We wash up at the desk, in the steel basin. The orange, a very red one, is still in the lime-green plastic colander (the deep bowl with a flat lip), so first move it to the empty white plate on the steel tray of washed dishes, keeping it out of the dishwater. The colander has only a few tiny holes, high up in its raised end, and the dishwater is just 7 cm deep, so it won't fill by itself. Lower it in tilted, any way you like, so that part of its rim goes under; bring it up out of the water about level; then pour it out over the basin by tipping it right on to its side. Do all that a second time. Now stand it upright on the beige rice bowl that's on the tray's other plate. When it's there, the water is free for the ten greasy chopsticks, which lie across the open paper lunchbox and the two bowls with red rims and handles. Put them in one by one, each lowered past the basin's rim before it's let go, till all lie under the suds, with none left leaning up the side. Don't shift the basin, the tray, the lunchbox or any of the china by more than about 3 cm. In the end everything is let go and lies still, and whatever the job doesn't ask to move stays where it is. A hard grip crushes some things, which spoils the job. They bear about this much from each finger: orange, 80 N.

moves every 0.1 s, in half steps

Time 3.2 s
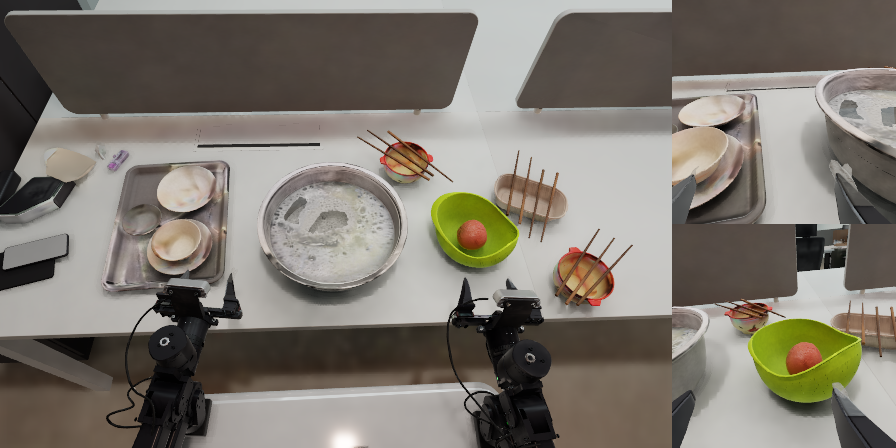C557 R579686334499507600600505501088 L439690342511506599599497489088

R504502520485494495500
R510506539471488490500
R508496549467482487500
R502490551468478486500
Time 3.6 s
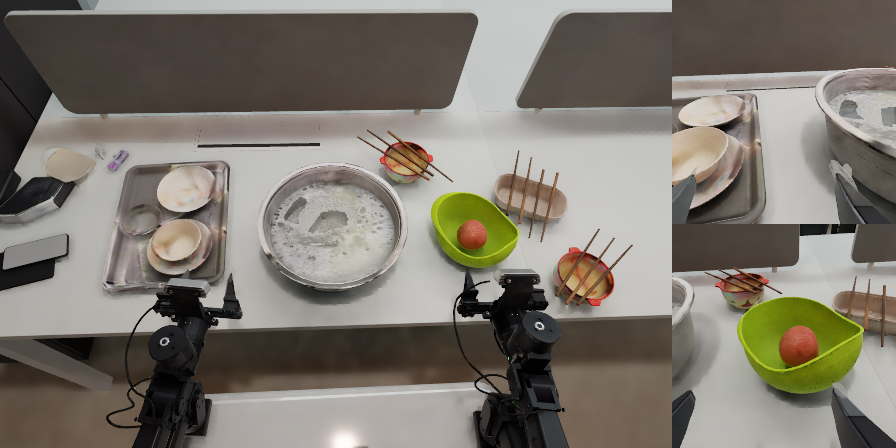C557 R582689340495528596600500505088 L439690342511506599599497489088

R504496548468478484500
R506504546464478485500
R507508545462480485500
R507508545462480485500
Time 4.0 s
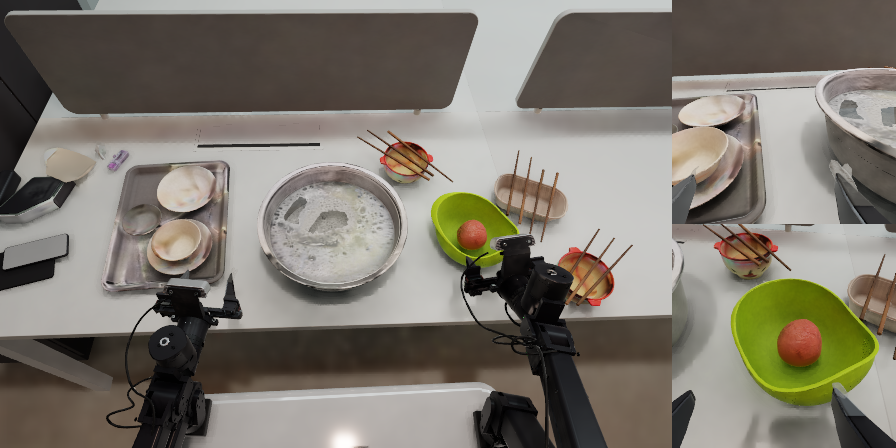C557 R584689350487551585598495518088 L439690342511506599599497489088

R509510543460480484500
R509510541460480486500
R508510539460482486500
R510510537458482486500
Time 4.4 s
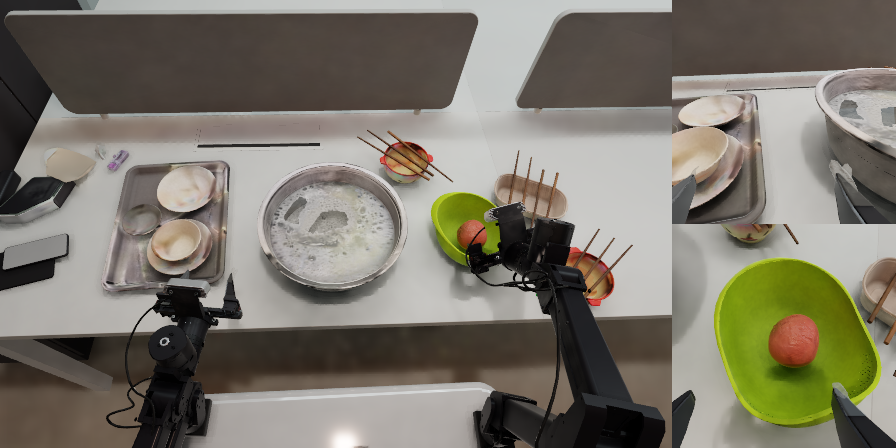C557 R587690359485571568595492530088 L439690342511506599599497489088

R512510538458482486500
R512512536458482486500
R509512533458482486500
R509510531458482486500
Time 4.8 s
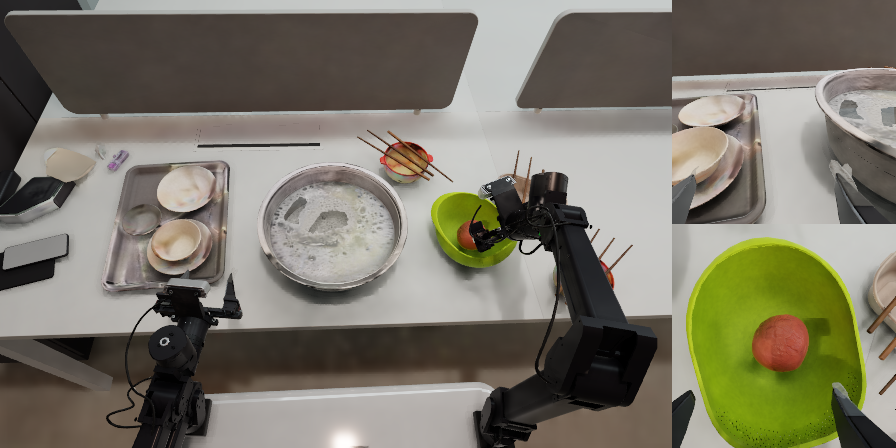C557 R590692369486587547591492541088 L439690342511506599599497489088

R505508513472488492500
R504508507476490493500
R504502511476490493500
R505502515478490494500
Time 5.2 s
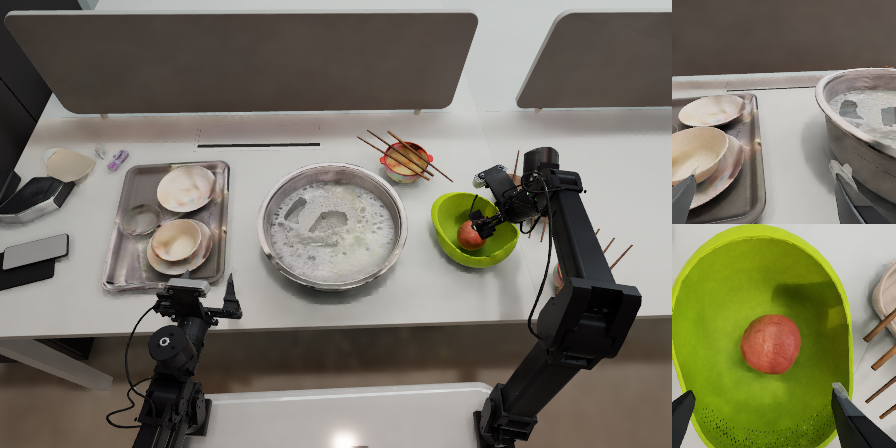C557 R592693373489594533588494547088 L439690342511506599599497489088

R503504505479492496500
R503502504481492496500
R501502504483492495500
R498502498487494497500
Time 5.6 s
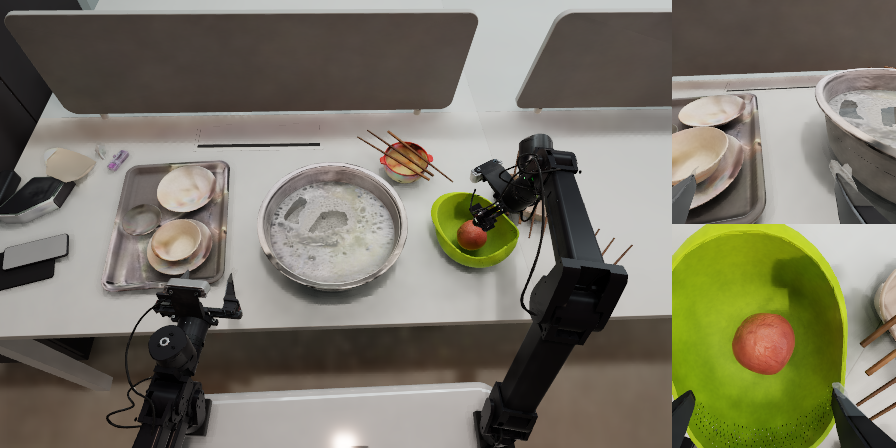C557 R593694376490597523586496551088 L439690342511506599599497489088

R498500498487496499500
R500498502487494499500
R501500504487494497500
R499500496489496498500
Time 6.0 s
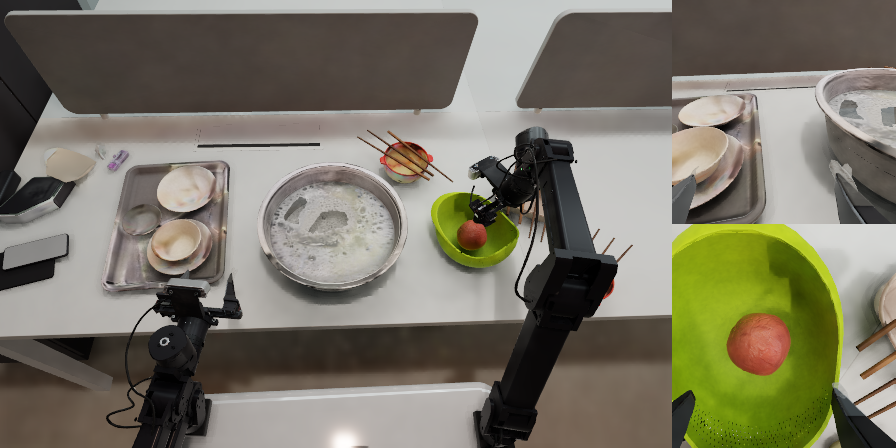C557 R594694378492598517584498554088 L439690342511506599599497489088

R496498491494498501500
R496498491
R496498493
R496496493
R496496493
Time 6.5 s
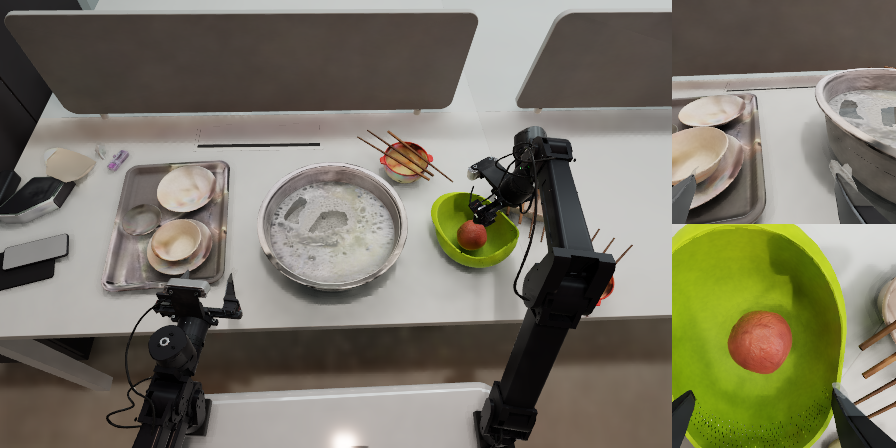C557 R594694378492599515584499554088 L439690342511506599599497489088

R495496495
R495496497
R498496498
hold
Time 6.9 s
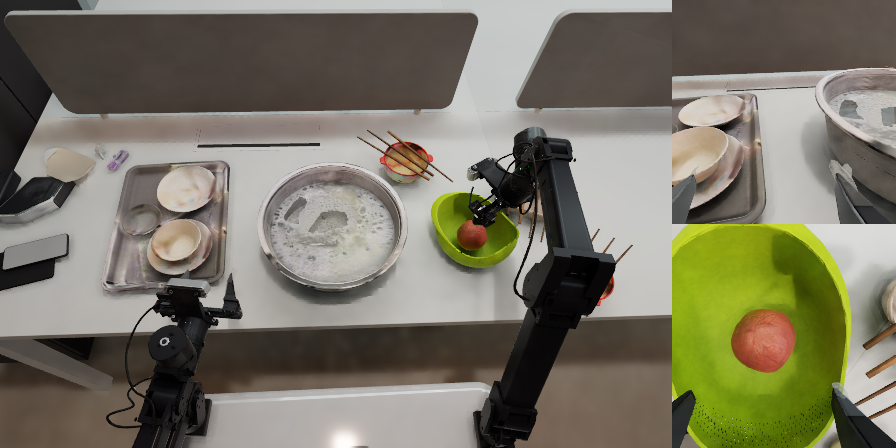C557 R593694377491599514584500554088 L439690342511506599599497489088

hold
R493524497
R489552494
R486568501
R488566509
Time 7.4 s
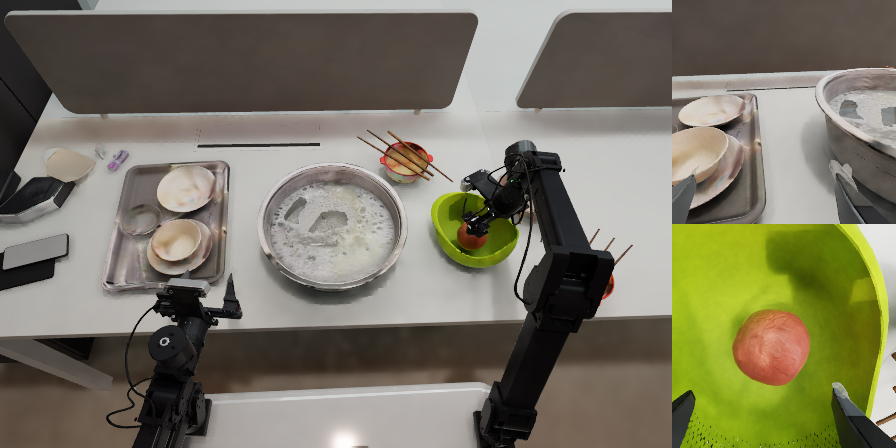C557 R591703375491599513583501555088 L439690342511506599599497489088

R494538509
R498532511
R498534511
R497530507
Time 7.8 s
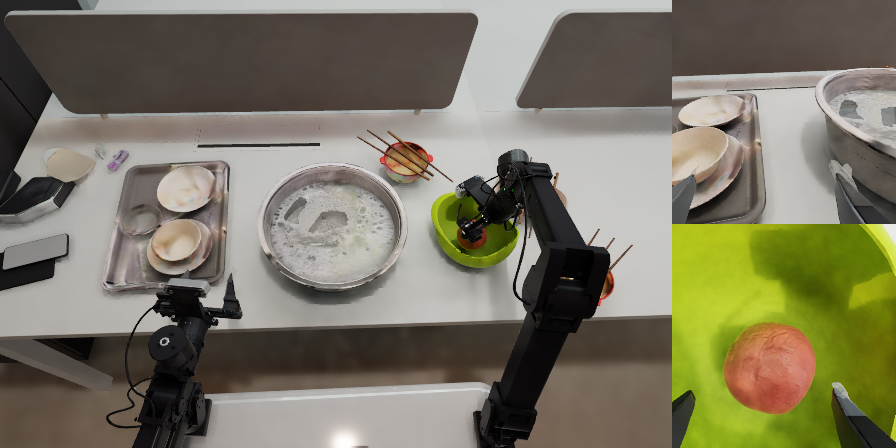C557 R590709376491598515583500555088 L439690342511506599599497489088

R498530509
R499534506
R499534504
R499528504
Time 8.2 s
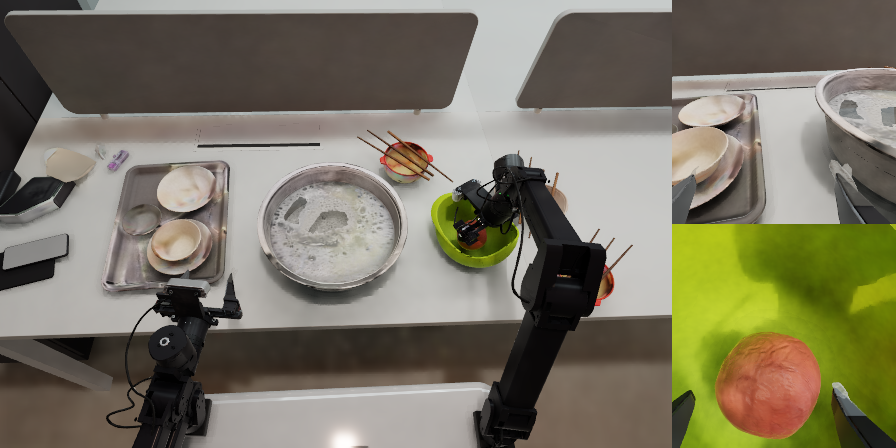C557 R590713377491598515583500555088 L439690342511506599599497489088

R499524506
R499526504
R500522502
R500520502
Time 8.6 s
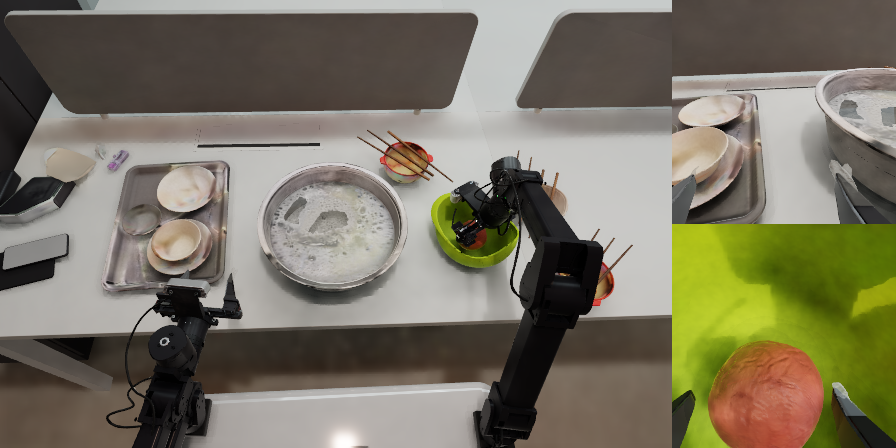C557 R590716378491598515583499555088 L439690342511506599599497489088

R500522502
R500522502
R500518502
R500512502
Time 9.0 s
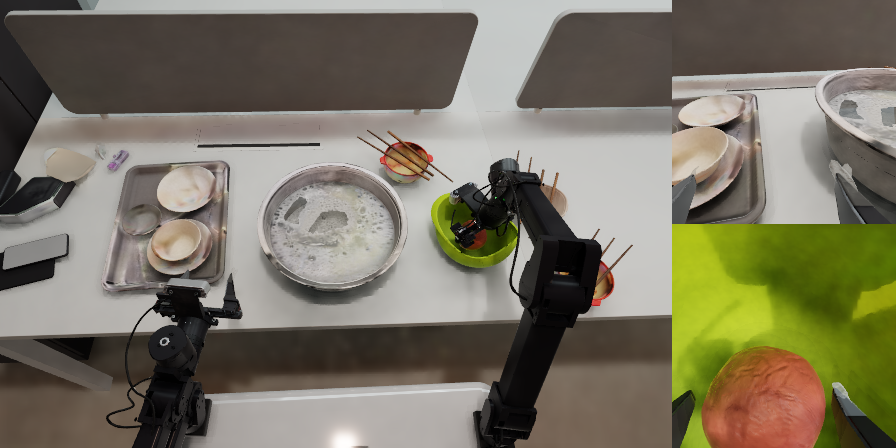C557 R590717378490598515583499555088 L439690342511506599599497489088

R500510500
R502510500
R502510500
R502510500
R502508500
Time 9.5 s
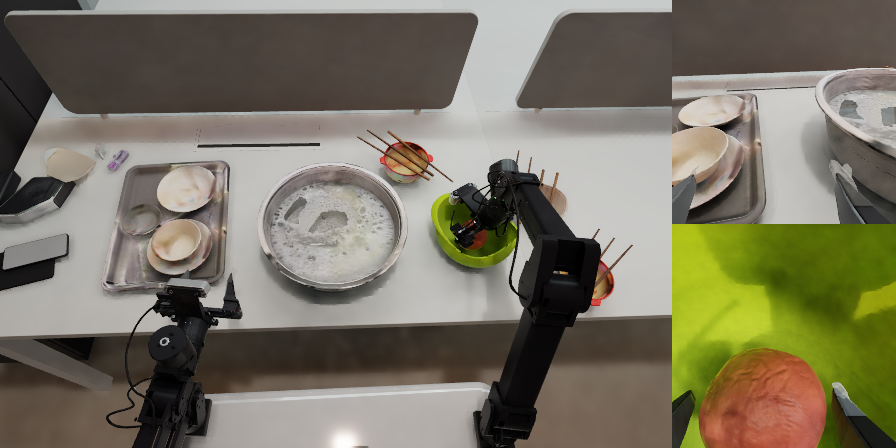C557 R590718378491598515584499555088 L439690342511506599599497489088

R500504500
hold
hold
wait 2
R500500500500500500467
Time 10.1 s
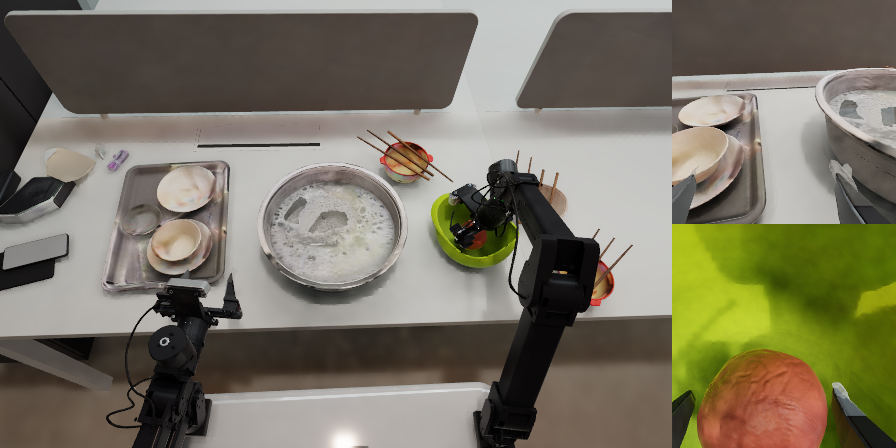C557 R590719378491598515584499555082 L439690342511506599599497489088

R500500500500500500467
R500500500500500500480
R500500498500500500488
R500500500500500500489
R500500500500500500489
R499470494
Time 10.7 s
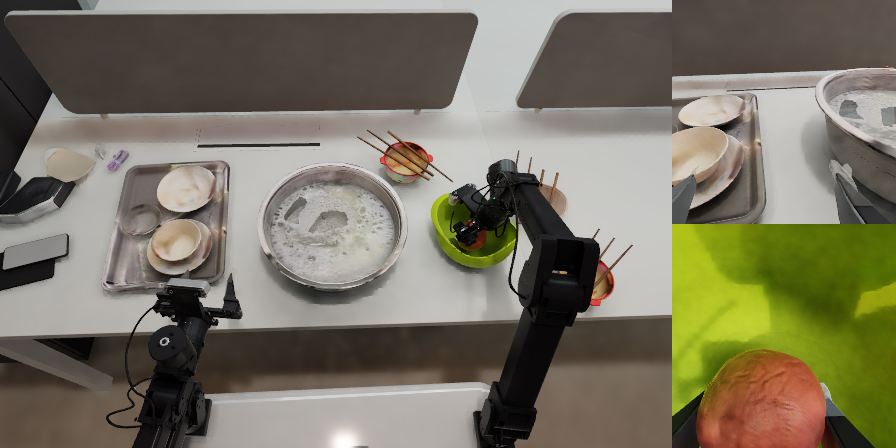C557 R590719378491599515584499554067 L439690342511506599599497489088

R498440490
R498416488502498502490
R499432496506498501490
R487438499507496505490
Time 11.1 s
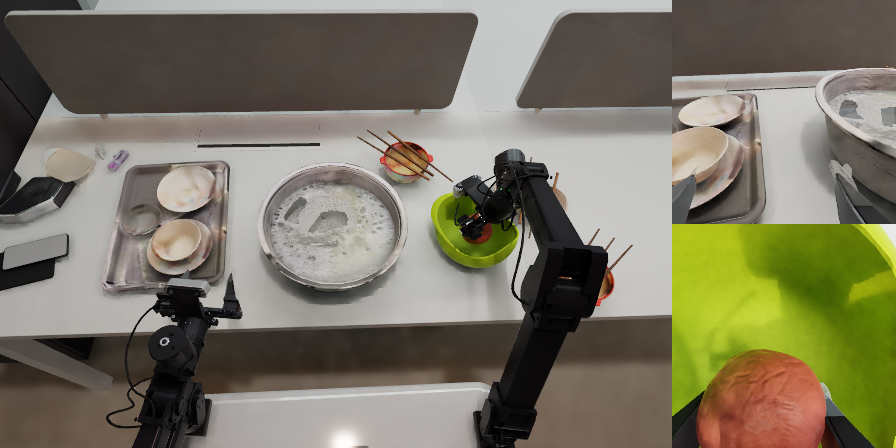C557 R589709376491599515584499554067 L439690342511506599599497489088

R473432498506494509490
R473434499508494511490
R465432501510492510490
R463434500511492512490
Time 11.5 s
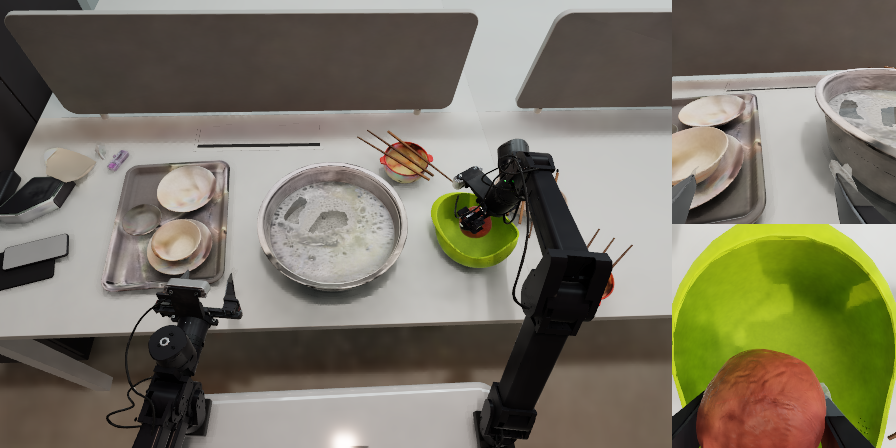C557 R585699376486598517582502557067 L439690342511506599599497489088

R451428498513488514490
R444426497516488517490
R436436497516486519490 L518492508489506488500
R432442496519486523490 L536486515479512478500
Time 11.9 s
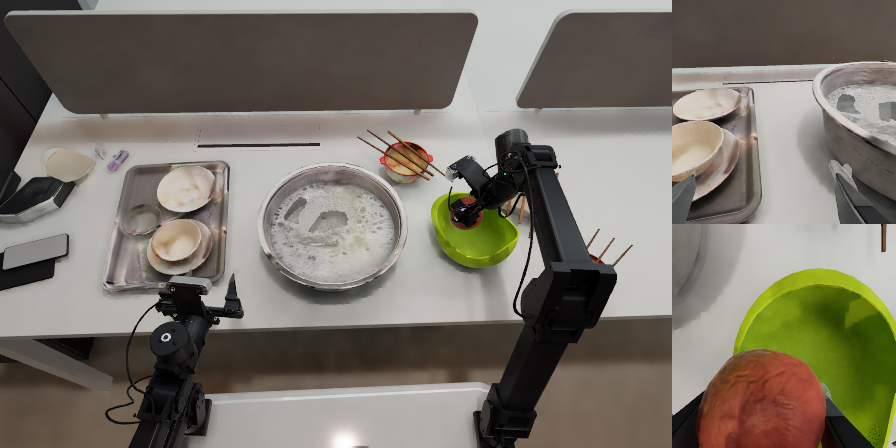C557 R576689375476595523578505562067 L441691343513512598599494487088

R425454495521484524490 L545472519479514468500
R422462496522482526490 L547468521479516466500
R420468496522482526490 L549472520476516464500
R418470497524484528490 L551474518476516464500
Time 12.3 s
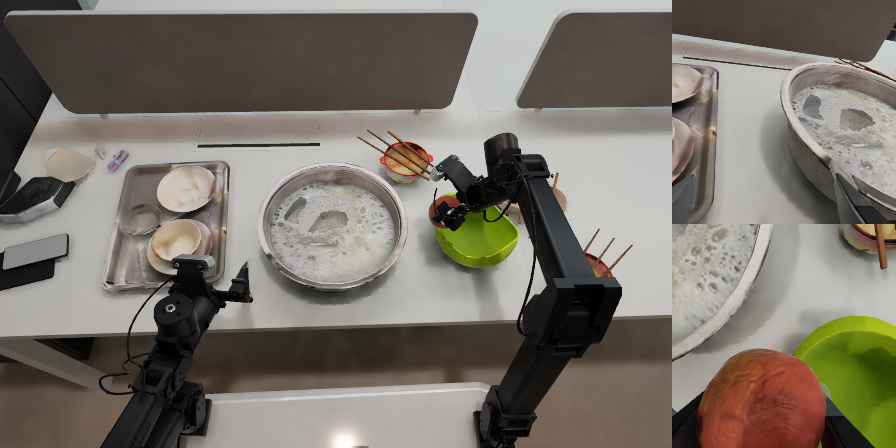C557 R562685373462588528571508570067 L450686347526523594594472481088

R418468497526484527490 L550478516474516465500
R418466499527482529490 L550480516473518467500
R418466501527482529490 L550478516473518467500
R418466499525482530490 L550478514473518467500
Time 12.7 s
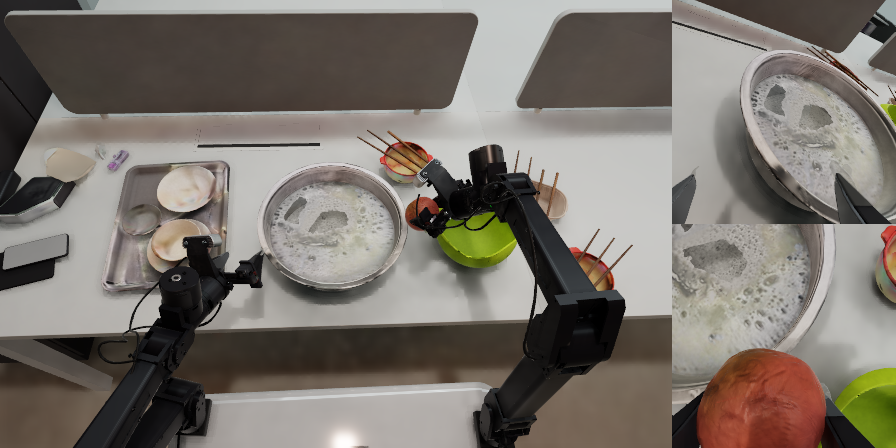C557 R549684371447578534562509578067 L459683351541532586584450479088

R416464497525482530490 L550478514472516465500
R416462497527482529490 L550478514472516465500
R416460497527482529490 L550478514473516467500
R418460497527482529490 L550476514473518467500
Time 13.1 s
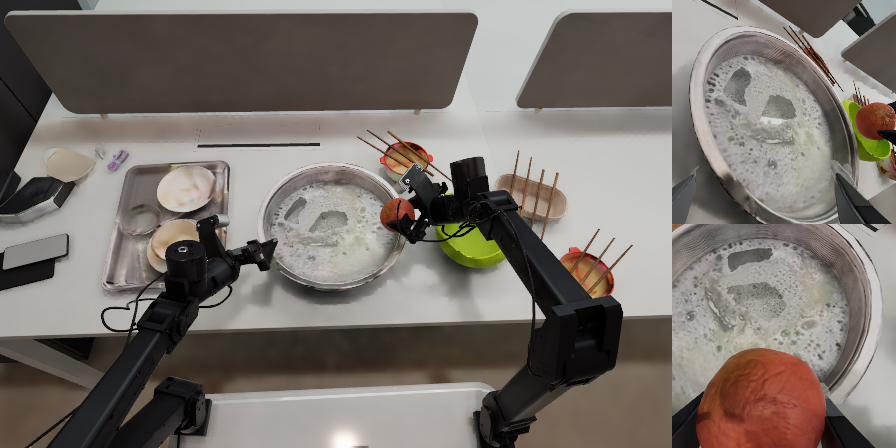C557 R535682369434566536554508584067 L468680354555536575570431482088

R417460495527482531490 L550476514473518467500
R417458495527480531490 L550476514472518465500
R417456495527480531490 L548476513472518465500
R419454494527482529490 L548472513472518465500
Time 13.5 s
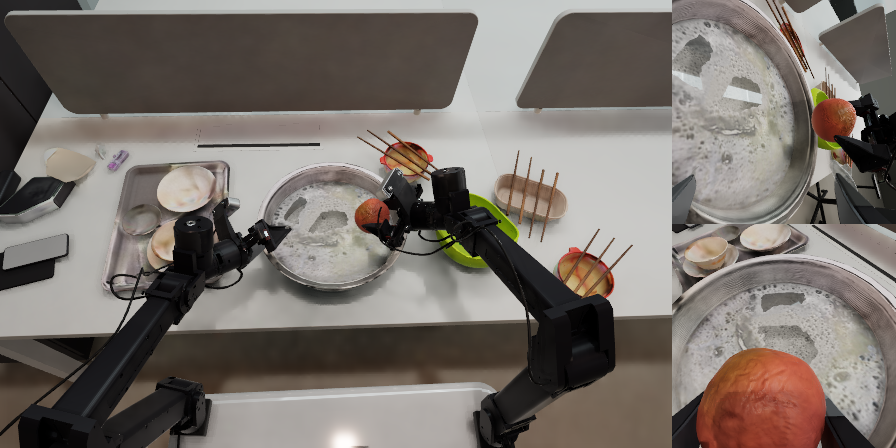C557 R521681367422551535544506589067 L478677357570536562553416490088

R427458493524484528490 L550468514475516467500
R438460495523484524490 L548470513477516468500
R461468500518488517490 L532478508485512479500
R467470501515490515490 L527478504486512481500
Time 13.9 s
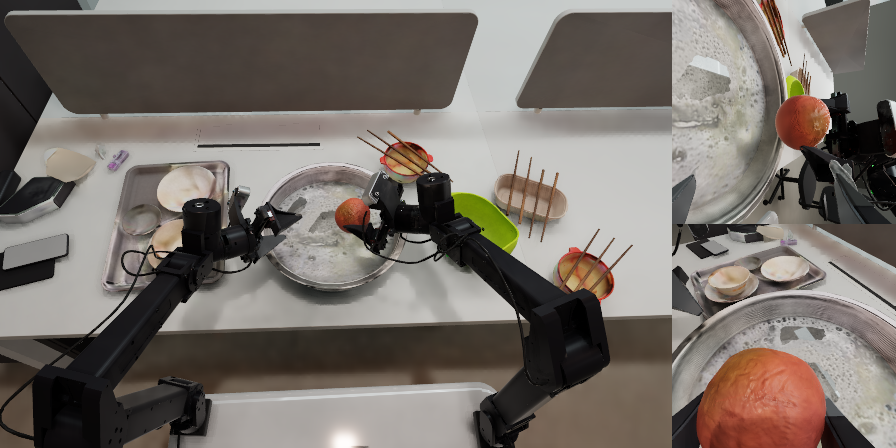C557 R512678366415540534538503592067 L484675360578533553539408499088

R469472498513492516490 L528478506486510481500
R469474496513490514490 L526480505488510482500
R473472496513492512490 L521482502491508486500
R477472499513492512490 L519482502493508487500
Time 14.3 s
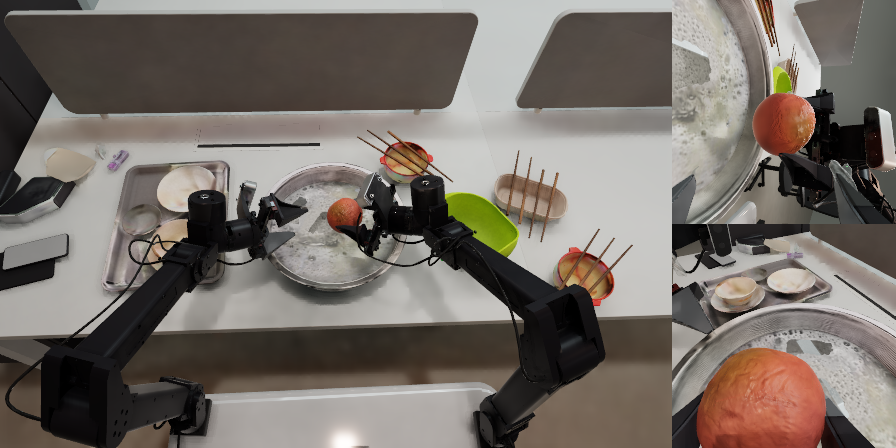C557 R507678366412535532535501594067 L489673361584529546530405506088

R477474499513492512490 L519484502493508487500
R484476499510494510490 L515486501496506491500
R483476497510494508490 L515484501496506491500
R481474498512494510490 L515484501494508489500
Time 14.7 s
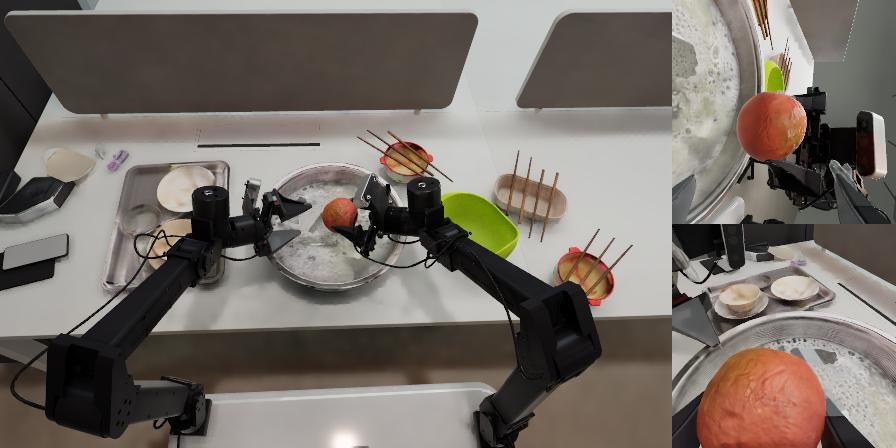C557 R505677365411531532533500594067 L491671362586526543525404509088

R481474498512494510490 L515486501494508489500
R487474499510494508490 L510488498496504493500
R494476499509496506490 L505488497
R494478501508496507490 L504490497
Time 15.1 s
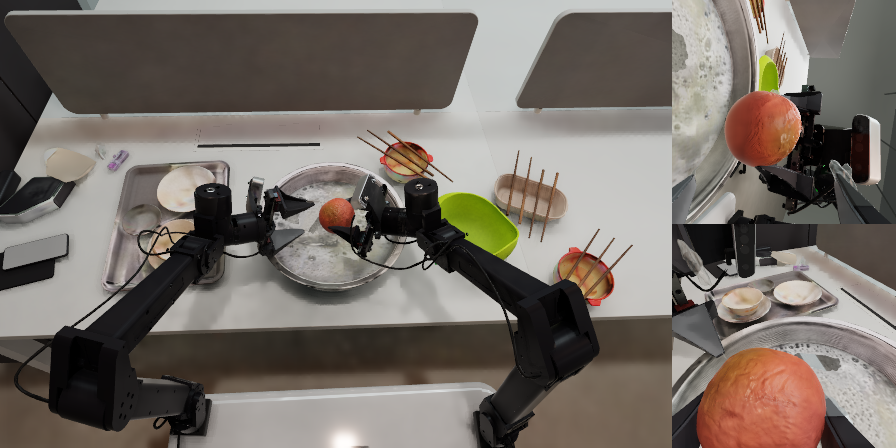C557 R504677365410530531532500595067 L492671362588525541522403512088

R494476501508496507490 L502492498
R496476501507496505490 L502492498
R498480500507498503490 L502492498
R498486502507500503490 L502492498
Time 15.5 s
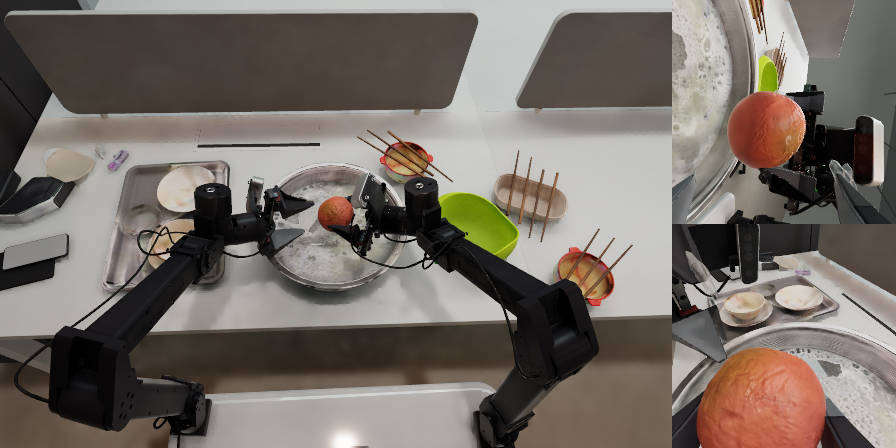C557 R503676365409528530531499595067 L492671362588524541522403512088

R500490500 L501494496
R500492500 L500496498
hold
hold
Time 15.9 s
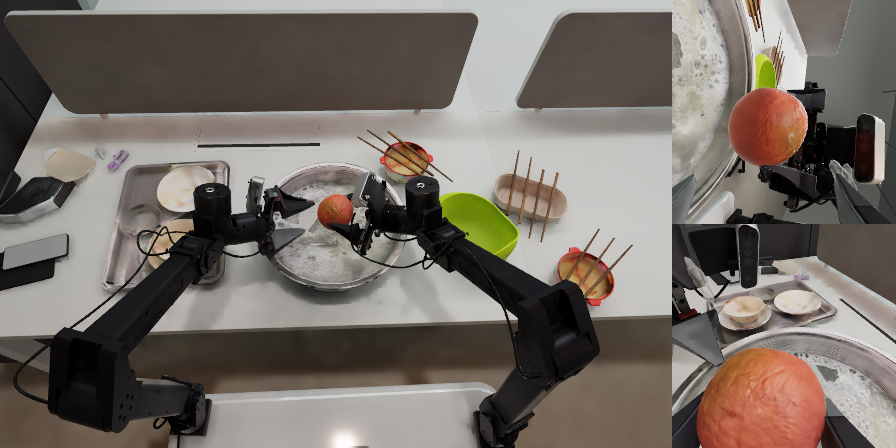C557 R503674365409526531531497595067 L493670362588524540521403511088

hold
L520508510
L539516522
L531514520
L524512519
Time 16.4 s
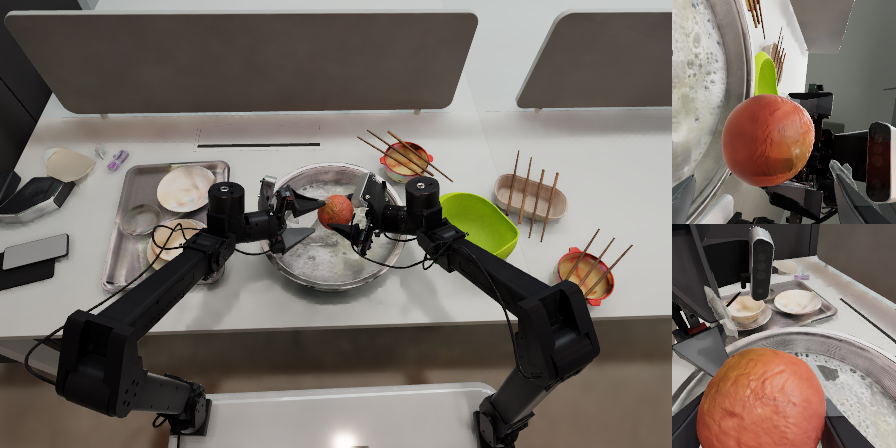C557 R503674365409526531531497595067 L498672364589524539521403511088

L528508519
L522510516
L519508514
L519506514
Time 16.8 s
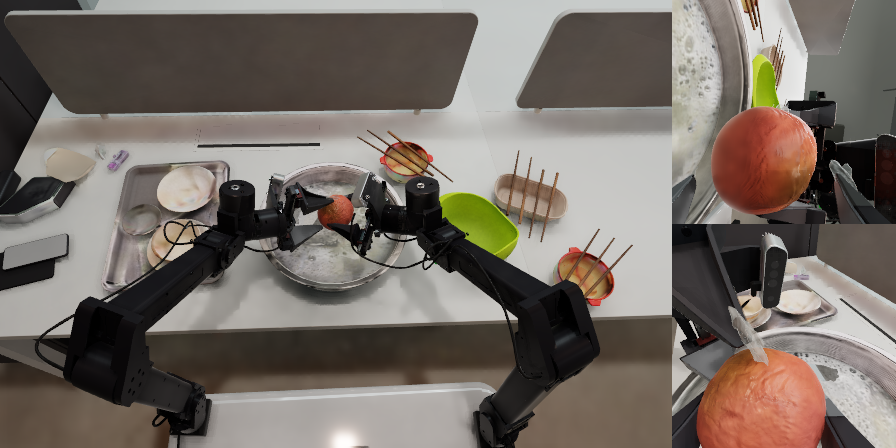C557 R503674365409526531531497595067 L503673366589524539521403511088

L519508512
L513508512
L513506512
L513506512
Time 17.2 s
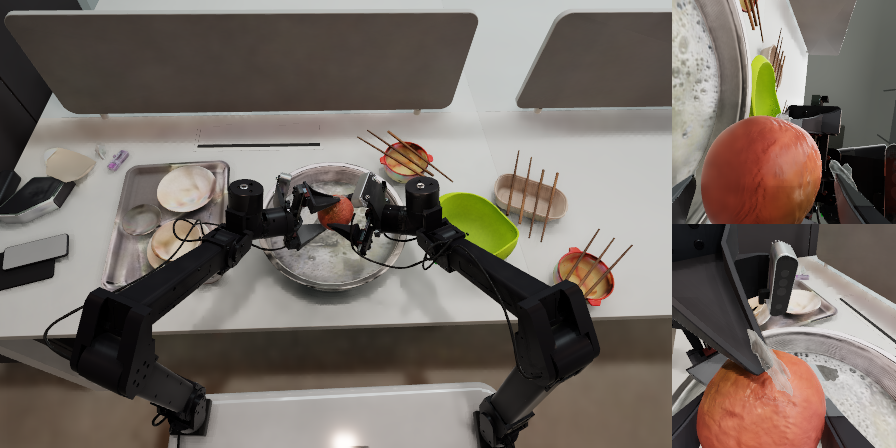C557 R503674365409526531531497595067 L505674367589524539521403511088

L508504509
L508506509
L510506510
L510506508
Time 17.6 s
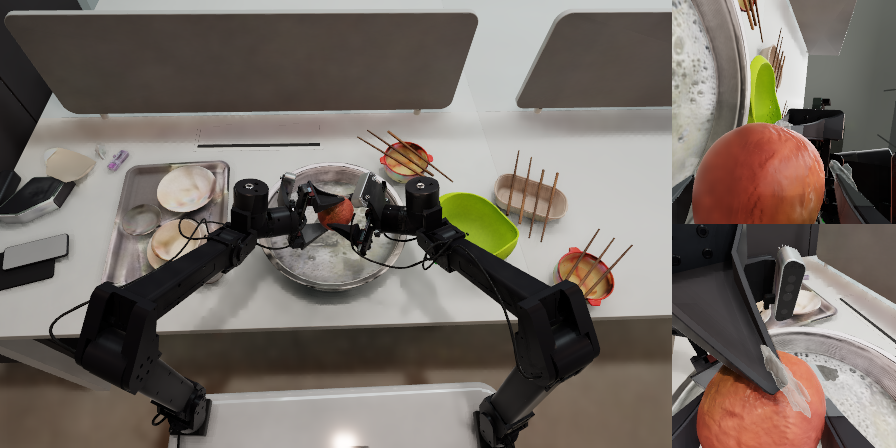C557 R503674365409526531531497595067 L508675368589524539521403511088

L504504507
L501502506
L499502506
L499504504
L499504504
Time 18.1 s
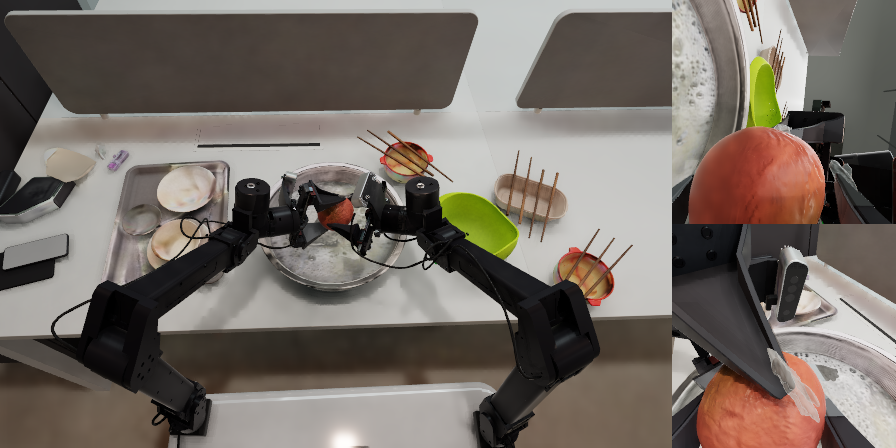C557 R503674365409526531531497595067 L508675369589524540521403511088

L498502502
L500502502
hold
hold
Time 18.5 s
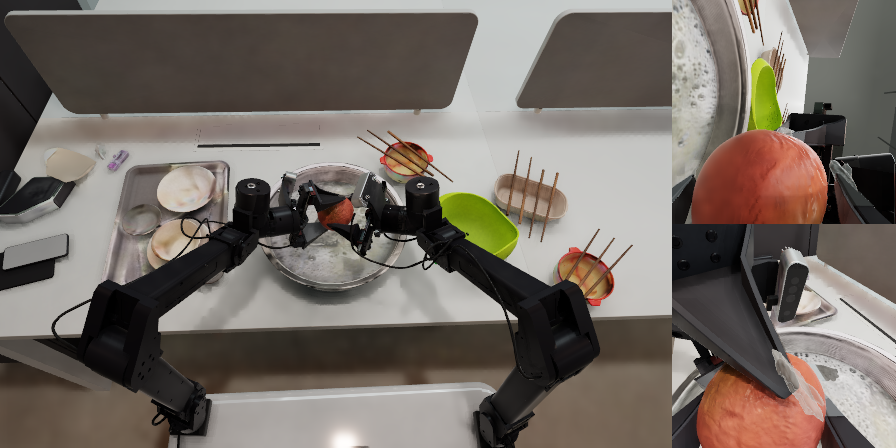C557 R503674365409526531531497595067 L508675369588524540521403511088

L500500500500500500467
L500500500500500500467
L500500500502502500480
L500498498502502500487
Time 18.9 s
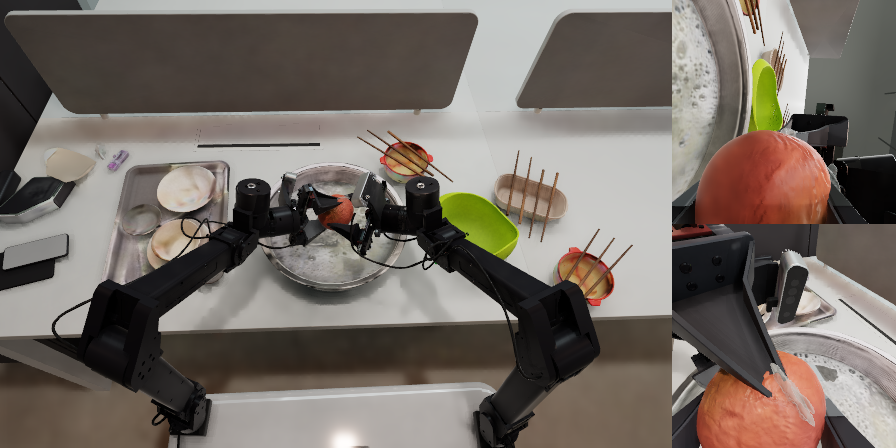C557 R503674365409526531532497595067 L508675369588524541522403511069

L502498498502502500487
L502498498502502500487
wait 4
R500502500498498500522
R500502500498498500521
R500502500498500500515
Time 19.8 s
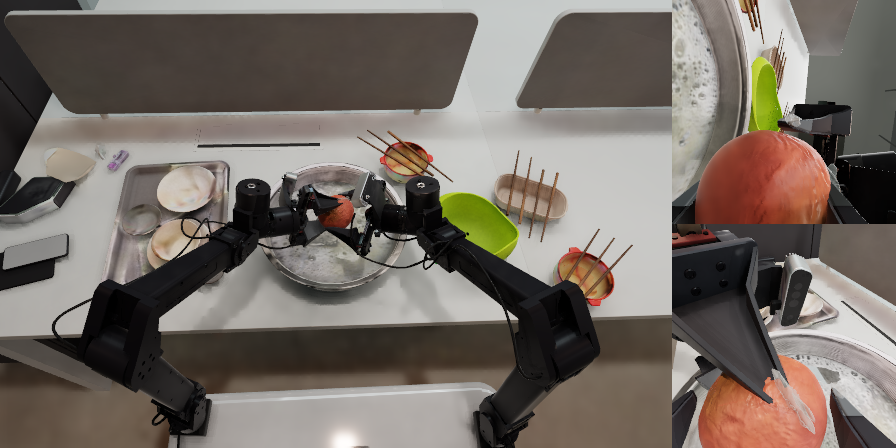C557 R503674365408526530530497595086 L508675369589524540522403510069

R500504502
R503504504
R503504504
R500504502
R527498492
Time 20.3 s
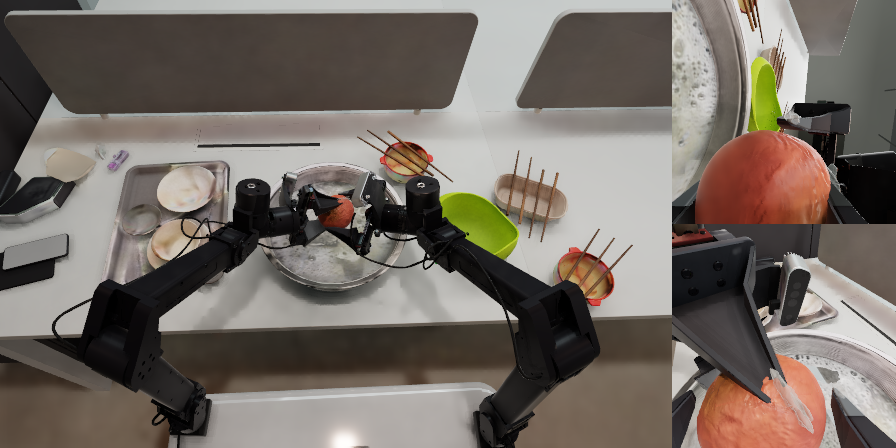C557 R503674365408526530531497595087 L508675369589524540522403510069

R554490483
R570484475500502498500 L472492492
R570482473500504498500 L445486483
R566496476495514495500 L427486485502498508490
